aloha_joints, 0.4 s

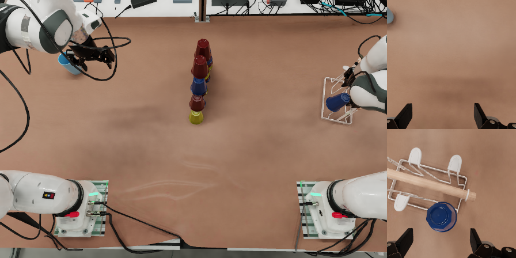R joints 14 -24 -17 -156 -24 134 104, 385 -577 197, 4 -19 -98, -100 -2 -4, 82. L joints -7 -13 -7 -130 -2 115 -21, 455 397 299, 0 1 -100, 10 -100 -1, 88. Camera -52 24 1048, 33 2 -94, 0 -100 -2
[-0.130, -0.235, -0.125, -2.262, -0.033, 2.001, -0.362, 1.00, 0.246, -0.424, -0.294, -2.728, -0.426, 2.332, 1.810, 0.93]

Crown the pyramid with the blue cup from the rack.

[-0.130, -0.235, -0.125, -2.262, -0.033, 2.001, -0.362, 1.00, 0.238, -0.388, -0.292, -2.707, -0.437, 2.349, 1.826, 0.94]
